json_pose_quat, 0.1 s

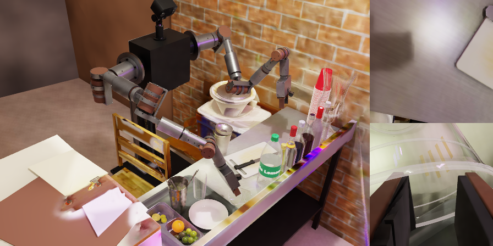R 816 -212 90, 43 22 -88, 83 -47 29, 19. L 655 379 235, 22 -9 -97, 29 -94 15, 72. Base. Camera 1510 -1210 1283, -59 58 -56, 70 72 0
{"right": {"position": [0.816, -0.212, 0.090], "rotation": [0.020, 0.821, 0.514, 0.247], "gripper": 0.019}, "left": {"position": [0.655, 0.379, 0.235], "rotation": [0.061, 0.981, 0.156, 0.100], "gripper": 0.072}, "base": [0.000, 0.000, 0.000]}

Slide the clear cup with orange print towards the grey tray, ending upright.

{"right": {"position": [0.820, -0.201, 0.094], "gripper": 0.018}, "left": {"rotation": [0.062, 0.981, 0.156, 0.101]}}
